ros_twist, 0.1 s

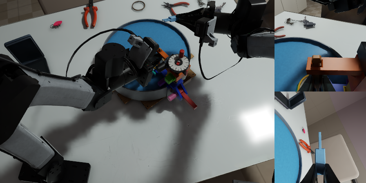R 436 -19 198, 12 99 -5, 45 -1 89, 11. L 340 41 135, 70 -64 -32, -68 -73 -2, 11. Camera -88 -1 737, 46 12 -88, 13 -99 -7

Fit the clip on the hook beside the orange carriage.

right_twist: {linear: {x: -0.031, y: -0.025, z: -0.034}, angular: {x: 0.14, y: -0.71, z: 0.18}}
right_gripper: {position: 0.000}
left_twist: {linear: {x: 0.000, y: 0.000, z: 0.000}, angular: {x: 0.00, y: 0.00, z: 0.00}}
left_gripper: {position: 0.000}
